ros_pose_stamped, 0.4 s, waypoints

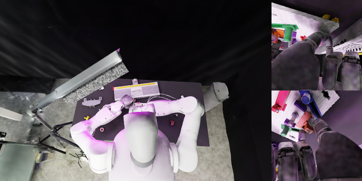R 338 21 40, 25 0 -97, -5 -100 -1, 26, tips -44 -78 198, -43 -112 198, -26 -79 97, -5 -80 91, 14 -85 82. L 445 62 23, 14 -36 -92, 89 -37 28, 0, tips -35 98 185, -37 105 187, -22 83 95, -3 85 90, 15 90 78. Camera 7 29 1301, 40 1 -91, 1 -100 -1
right_pose: {position: {x: 0.3383, y: 0.0211, z: 0.0399}, orientation: {x: -0.992, y: 0.026, z: -0.124, w: 0.004}}
right_gripper: {position: 0.0264}
right_thumb: {thumb_x: -0.0441, thumb_y: -0.0776, thumb_z: 0.1976}
right_index: {index_x: -0.0427, index_y: -0.1121, index_z: 0.1978}
right_middle: {middle_x: -0.0255, middle_y: -0.0787, middle_z: 0.0970}
right_ring: {ring_x: -0.0045, ring_y: -0.0804, ring_z: 0.0908}
right_little: {little_x: 0.0140, little_y: -0.0847, little_z: 0.0818}
left_pose: {position: {x: 0.4447, y: 0.0622, z: 0.0235}, orientation: {x: 0.827, y: 0.528, z: -0.038, w: 0.192}}
left_gripper: {position: 0.0000}
left_thumb: {thumb_x: -0.0347, thumb_y: 0.0984, thumb_z: 0.1847}
left_index: {index_x: -0.0370, index_y: 0.1047, index_z: 0.1871}
left_middle: {middle_x: -0.0222, middle_y: 0.0832, middle_z: 0.0954}
left_ring: {ring_x: -0.0031, ring_y: 0.0850, ring_z: 0.0897}
left_little: {little_x: 0.0154, little_y: 0.0899, little_z: 0.0781}

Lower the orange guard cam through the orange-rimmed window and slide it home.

right_pose: {position: {x: 0.3382, y: 0.0211, z: 0.0399}, orientation: {x: -0.992, y: 0.026, z: -0.124, w: 0.004}}
right_gripper: {position: 0.0287}
right_thumb: {thumb_x: -0.0437, thumb_y: -0.0784, thumb_z: 0.1973}
left_pose: {position: {x: 0.4415, y: 0.0627, z: 0.0322}, orientation: {x: 0.828, y: 0.528, z: -0.040, w: 0.186}}
left_thumb: {thumb_x: -0.0348, thumb_y: 0.0982, thumb_z: 0.1848}
left_index: {index_x: -0.0369, index_y: 0.1045, index_z: 0.1870}
left_middle: {middle_x: -0.0222, middle_y: 0.0833, middle_z: 0.0953}
